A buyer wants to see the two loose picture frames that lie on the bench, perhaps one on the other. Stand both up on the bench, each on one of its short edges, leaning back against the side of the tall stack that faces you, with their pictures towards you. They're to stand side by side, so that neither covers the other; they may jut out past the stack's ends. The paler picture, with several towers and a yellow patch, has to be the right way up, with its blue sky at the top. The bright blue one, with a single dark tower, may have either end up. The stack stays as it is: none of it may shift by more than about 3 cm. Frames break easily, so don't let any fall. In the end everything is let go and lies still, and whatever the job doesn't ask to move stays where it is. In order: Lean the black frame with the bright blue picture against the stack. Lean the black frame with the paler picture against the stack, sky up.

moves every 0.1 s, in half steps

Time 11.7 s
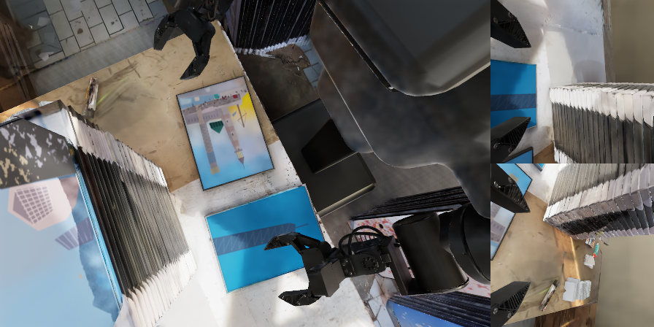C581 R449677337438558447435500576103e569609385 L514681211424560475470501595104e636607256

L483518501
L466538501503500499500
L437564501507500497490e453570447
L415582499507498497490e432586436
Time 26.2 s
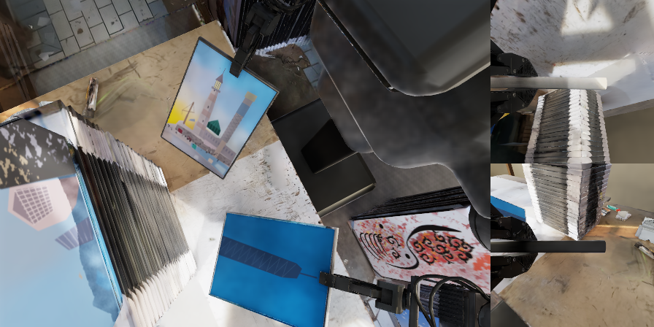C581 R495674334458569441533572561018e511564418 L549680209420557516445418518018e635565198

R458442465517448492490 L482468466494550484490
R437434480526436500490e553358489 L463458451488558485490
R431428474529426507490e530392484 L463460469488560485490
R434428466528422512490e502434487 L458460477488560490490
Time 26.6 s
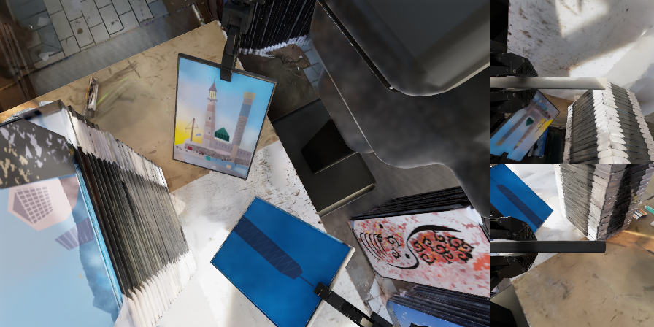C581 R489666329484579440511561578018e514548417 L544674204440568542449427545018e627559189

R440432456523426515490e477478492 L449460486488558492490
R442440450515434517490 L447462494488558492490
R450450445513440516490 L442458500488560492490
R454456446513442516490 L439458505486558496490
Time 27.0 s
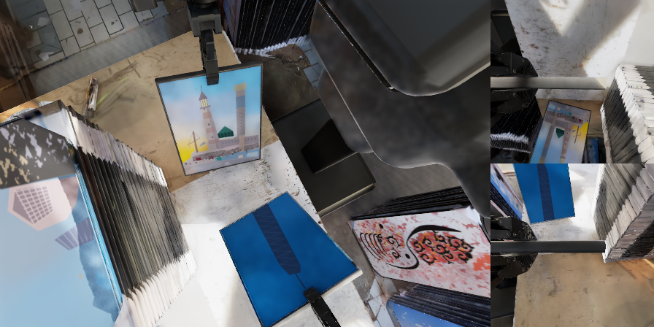C581 R482657322505587452469547582018e504550415 L537667204469577556467436570018e614564179

R460458445513442516490 L436458510482558498490
R462460446513444516490 L438458514482558498490
R463464444512444518490 L436456517481558500490
R465468444512444518490 L436458520479558503490
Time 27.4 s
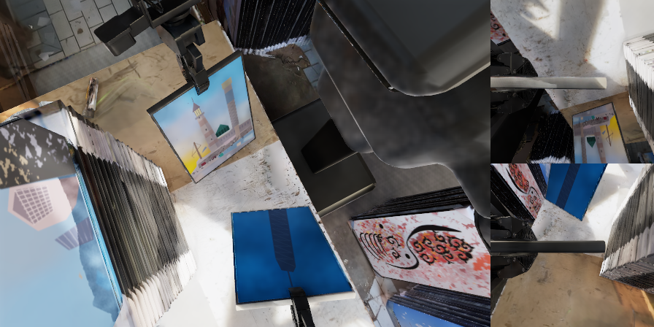C581 R476652314513594469433531567018e484565407 L528660206496586552498448586018e595570171

R470472444513446516490 L434460524479558506490
R470476444512446515490 L435460526478558507490
R470482444509446515490 L436464527476558511490
R473486444510446514490 L436468527477558513490e393470499
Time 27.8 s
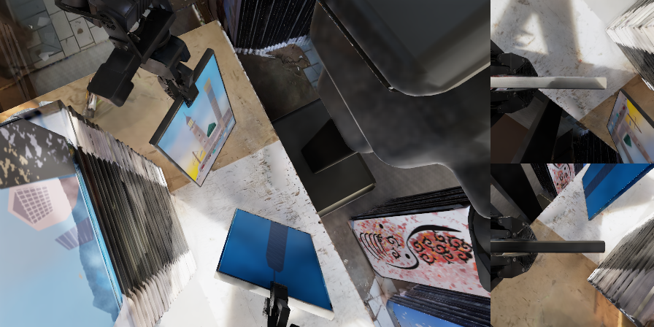C581 R470649306511598485409516538018e464577388 L516654210510593534536464586018e573571168

R476492446510444514490e427496382 L434472531480558513490e396458505
R473498446510444514490e437480384 L430472526477556513490
R469500449507442514490 L424480524476556518490
R471504445507442512490 L427490531479558517490
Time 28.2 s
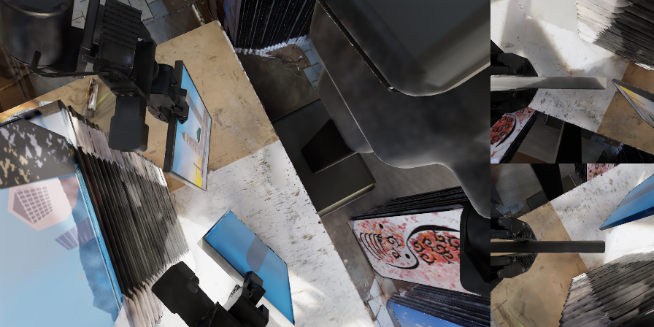C581 R465650296507600495400507500018e453574366 L502651214509599513571484569018e554564170

R472502448507442512490e474422420 L427498531482556517490e427440526
R468504447506438513490e483434429 L429504527485552516490e437434530
R475504455505446511490e490444446 L446500510486538514490
R485504461504454508490e494444458 L461500508489528509490
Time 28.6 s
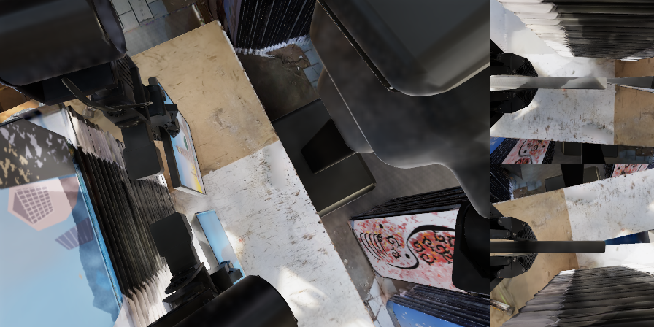C581 R460652288501600499405501469018e449564356 L489652218501600501590499543018e543555175

R495498478502472504490e498462474 L485500509496514502490
R501496498502492501490 L494498506
hold
hold
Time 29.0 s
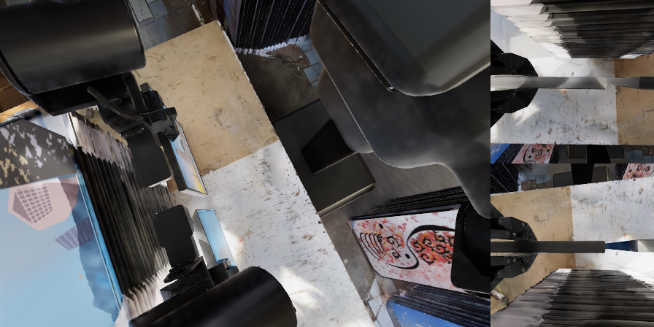C581 R459652287500600501408500462018e449560353 L488652219500600500592500539018e541554176

R502498497
R502498497
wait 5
R496514499499500497490 L496514499
R489526498499500494490 L489526498501500498490
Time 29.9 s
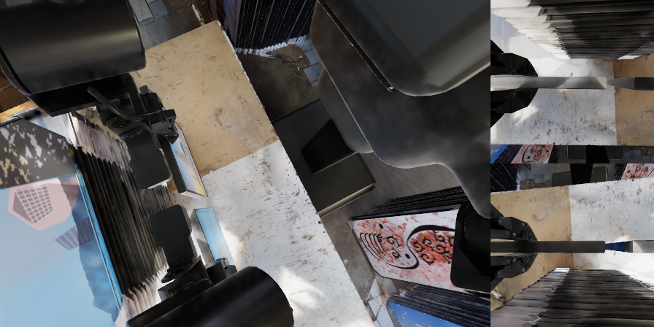C581 R459653286501600499408501461018e449560353 L486653219500600500592500539018e541554176

R489528502 L492528494501500496490
R492524502e502476494 L496524495
R496522499500500500528e501474491 L497522498500500500528
R486516503500500507528 L498522499498500503528
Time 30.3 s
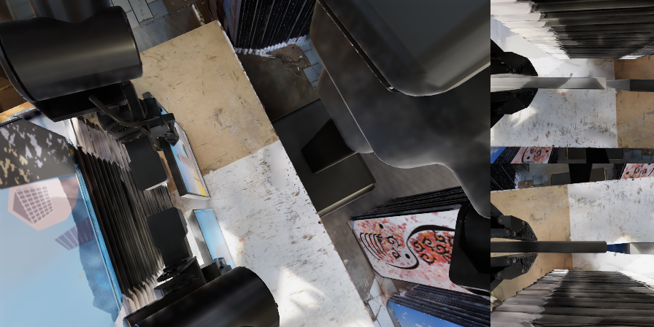C581 R457658285502600499408501461029e449558352 L485657218500600500592499539028e539556177

R476510496496500514524 L487516491494500513524e500502500
R474508492492500519509 L477510487491500518510e504502498
R473504490490500522500 L474504485491500521500
R475504491490500522500e501488498 L476504486490500522500
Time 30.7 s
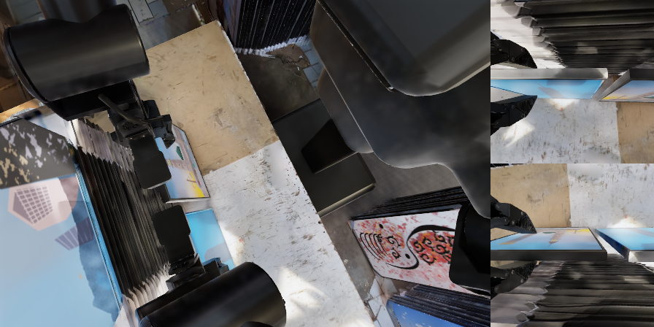C581 R451659283487599492409485462045e449559353 L478658216485599494591516539044e540558176

R477502492492500523500e501482496 L482504488490500522500
R470496495492500526500 L484504492490500522500
R483494496492500519500 L493502493493500517500
R494496501496500514500 L501500498494500513500e504496498
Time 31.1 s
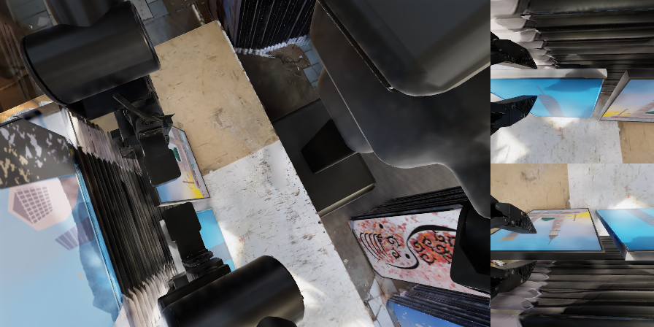C581 R446658281471595486413467464045e449558353 L474658214470595488587532537045e542561175

R499490502497500508500e502476497 L504492498496500507505e499480502
R505484503e504464498 L503484499
R508466510502498501505 L511468502500500500505
R517454511502500501505 L523456505
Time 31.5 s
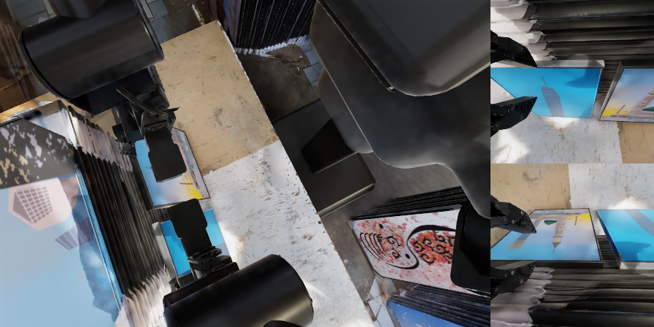C581 R449653282470594486413467464047e450553354 L476653215469594487587533537049e544557175

R519456537499500502511 L543456485499500502508
R517462562498500503508e520460564 L563464467499500502507e572456478
R520480593499500502514e529470591 L583482447498498499514e606462474
R513492607501500503511 L588490431497498501511
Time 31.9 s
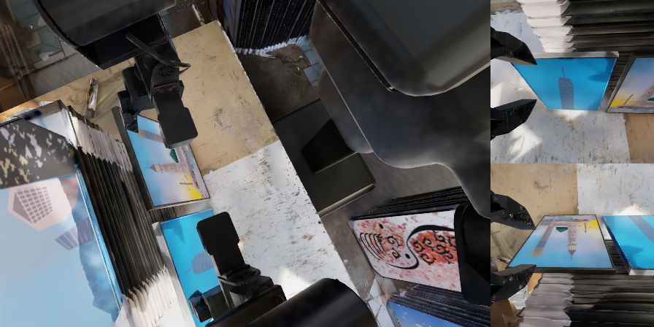C581 R453647296469594485414465464061e454547366 L490648208469594487587534536060e558552171

R515500594503502499512 L576498443499498502512
R514500569501502498507 L561500461502498501508
R506500535 L532498480502498501505
R504502512 L512500493e516494501
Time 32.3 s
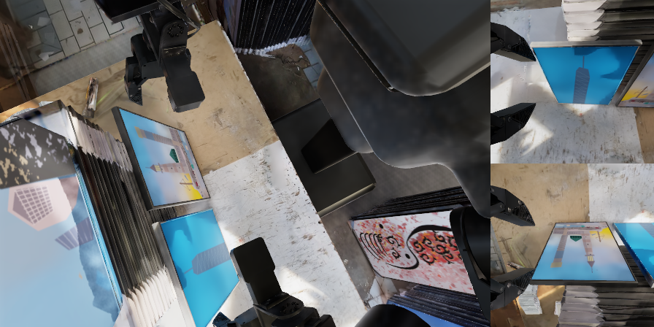C581 R455647308469594486413466464069e459550380 L499648202468594487587534537069e576553168

Re503490502 Le499490502
Re503490502
hold
hold
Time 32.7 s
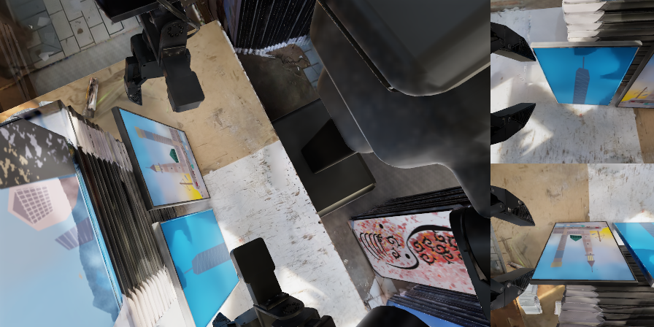C581 R455647308469594486413466464070e459549380 L499648201468594487586534537069e575552169

hold
hold
hold
hold
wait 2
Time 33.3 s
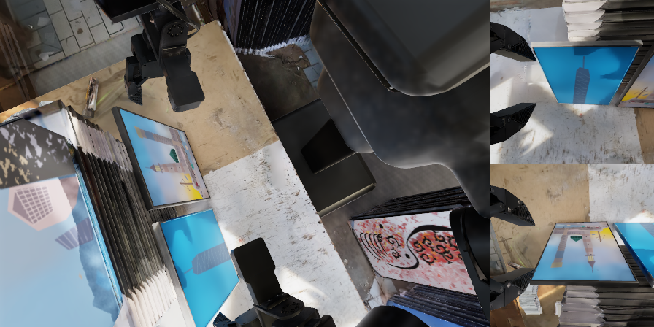C581 R455647308469594486413466464070e459549380 L499648201468594487586534537069e575552169

hold
hold
hold
hold
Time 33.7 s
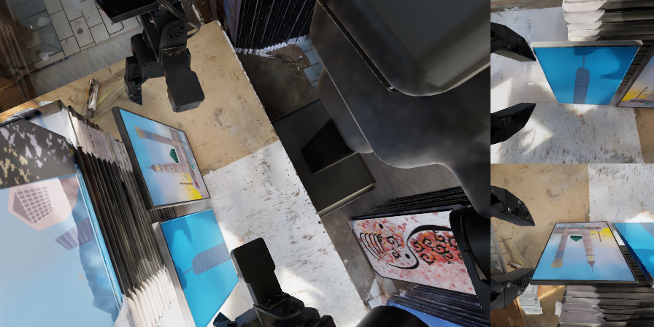C581 R455647308469594486413466464070e459549380 L499648201468594487586534537069e576552169

hold
hold
hold
hold
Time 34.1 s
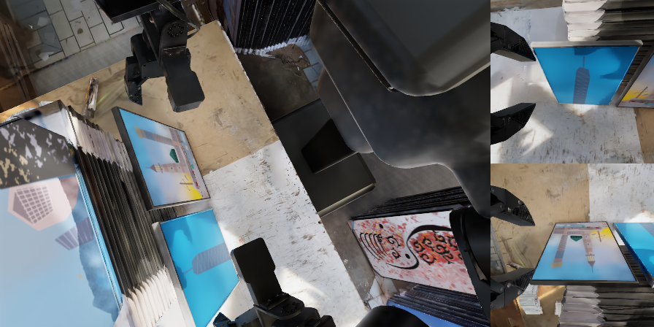C581 R455647308469594486413466464070e459548380 L499648201468594487586534537069e576552169

done
